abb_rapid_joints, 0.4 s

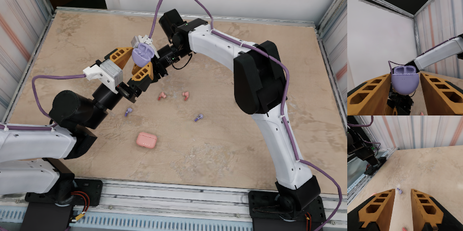R joints 37 142 121 -46 -64 -49, 335 140 119, -41 82 -41, 91 32 -27, 28. L joints -35 70 9 82 4 5, 259 106 281, 72 -59 36, -59 -80 -13, 49. Camera -125 8 716, 48 1 -87, 6 -100 2
T_ROB_R: MoveAbsJ [37.3,142.5,121.3,-46.1,-64.1,-48.8], vmax, fine, tool0;
T_ROB_R: g_MoveTo 28.3;
T_ROB_L: MoveAbsJ [-35.4,69.6,9.4,81.6,3.8,5.0], vmax, fine, tool0;
T_ROB_L: g_MoveTo 49.3;

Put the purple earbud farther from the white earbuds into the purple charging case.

T_ROB_R: MoveAbsJ [41.2,149.0,127.8,-54.9,-59.1,-66.7], vmax, fine, tool0;
T_ROB_L: g_MoveTo 45.2;
